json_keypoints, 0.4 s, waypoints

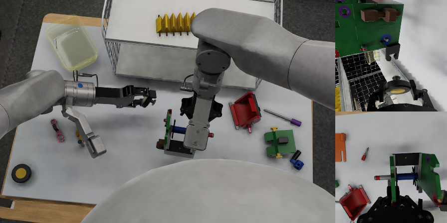R 371 -7 156, -25 2 -97, 5 100 0, 6. L 433 126 94, 21 -87 -45, -10 44 -89, 47. Camera 96 34 1021, 32 4 -95, 11 -99 0
{"right": {"points": [400.8, -8.5, 271.9, 369.9, -19.6, 155.7, 371.2, 6.3, 155.8]}, "left": {"points": [408.7, 230.6, 147.8, 429.9, 141.0, 63.9, 436.9, 111.6, 124.1]}}

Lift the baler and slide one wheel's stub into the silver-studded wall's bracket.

{"right": {"points": [400.8, -8.7, 271.8, 370.0, -16.7, 155.6, 370.9, 3.3, 155.7]}, "left": {"points": [405.9, 207.4, 131.6, 429.8, 108.5, 62.5, 444.8, 92.3, 112.2]}}
